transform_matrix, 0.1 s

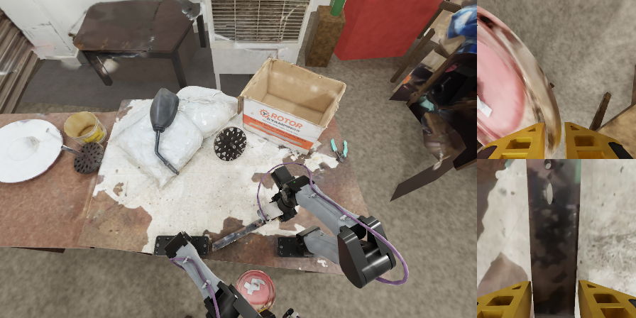R 121 -133 83, -11 17 -98, 88 47 -2, 29. L -221 -75 0, 46 21 -86, -78 -37 -50, 9. Camera -88 16 950, 46 1 -89, 1 -100 0
right matrix: -0.460 0.881 -0.115 0.121 0.864 0.473 0.173 -0.133 0.207 -0.019 -0.978 0.083; gripper: 0.029
left matrix: 0.426 -0.781 0.457 -0.221 -0.905 -0.372 0.208 -0.075 0.007 -0.502 -0.865 0.000; gripper: 0.009

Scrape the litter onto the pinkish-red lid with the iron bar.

right matrix: -0.383 0.917 -0.109 0.142 0.892 0.398 0.216 -0.154 0.242 -0.015 -0.970 0.090; gripper: 0.000
left matrix: 0.433 -0.774 0.462 -0.224 -0.901 -0.368 0.229 -0.054 -0.007 -0.516 -0.857 0.037; gripper: 0.000
